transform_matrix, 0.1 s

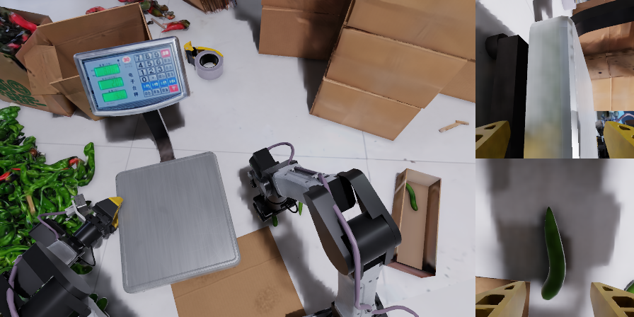R 323 -129 47, 0 -1 -100, 21 -98 1, 47. L 448 295 82, 62 -75 -23, -2 -31 95, 68. Camera 97 23 896, 44 -11 -89, -28 -96 -2
right matrix: 0.977 0.212 0.003 0.323 0.212 -0.977 -0.010 -0.129 0.001 0.010 -1.000 0.047; gripper: 0.047
left matrix: 0.781 -0.023 0.625 0.448 0.589 -0.309 -0.747 0.295 0.210 0.951 -0.228 0.082; gripper: 0.068

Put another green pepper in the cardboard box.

right matrix: 0.975 0.221 -0.023 0.320 0.221 -0.975 -0.012 -0.129 -0.025 0.006 -1.000 0.018; gripper: 0.048
